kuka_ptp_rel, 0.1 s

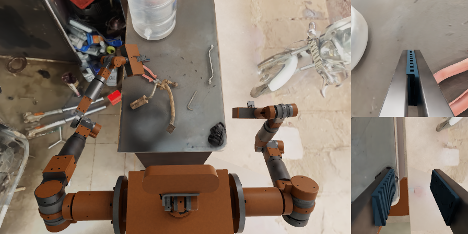R joints 137 -82 -88 -125 12 152 7, 380 -323 209, 34 -1 -94, -5 -100 0, 37. L joints -137 -88 125 -51 -53 50 69, 760 145 78, 45 -59 -67, -89 -25 -38, 0. Camera -9 14 1246, 34 -2 -94, -2 -100 1

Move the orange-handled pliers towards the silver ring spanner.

R: GRIP(36.0)
L: PTP_REL {A1 -0.45, A2 -0.20, A3 0.03, A4 1.52, A5 0.63, A6 -0.54, A7 0.45}
